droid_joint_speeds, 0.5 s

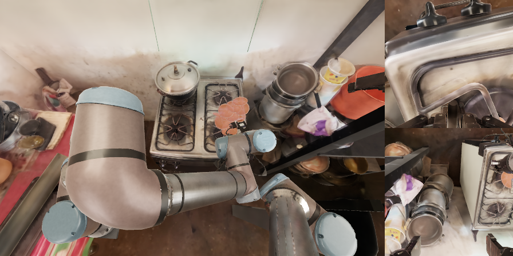R joints 45 -128 111 -94 -70 -41, 369 -451 523, 48 1 -88, -1 100 1, 87. L joints 13 -50 92 -133 -68 -66, 379 -204 97, 38 6 -92, 16 98 13, 17. Camera 76 0 861, 43 4 -90, 4 -100 -2

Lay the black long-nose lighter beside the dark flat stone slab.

[0.00, 0.00, 0.00, 0.00, 0.00, 0.00, 0.00, 0.06, -0.06, 0.01, 0.02, -0.20, 0.01, 1.00]
